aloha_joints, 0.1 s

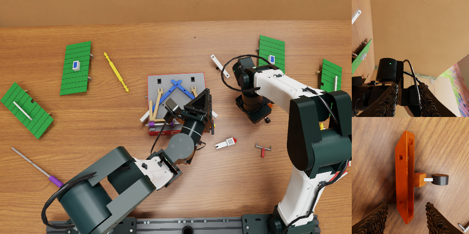R joints 10 120 77 -53 16 70, 354 -241 19, -5 -30 -95, -86 -47 20, 43. L joints -51 110 36 80 -26 -104, 345 -57 204, 90 -42 10, 4 29 96, 26. Camera 67 33 789, 35 0 -94, -2 -100 0
[-0.886, 1.921, 0.624, 1.391, -0.448, -1.818, 0.27, 0.182, 2.102, 1.352, -0.918, 0.286, 1.229, 0.43]

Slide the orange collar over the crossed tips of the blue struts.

[-0.886, 1.921, 0.624, 1.391, -0.448, -1.818, 0.27, 0.182, 2.102, 1.352, -0.918, 0.286, 1.228, 0.39]
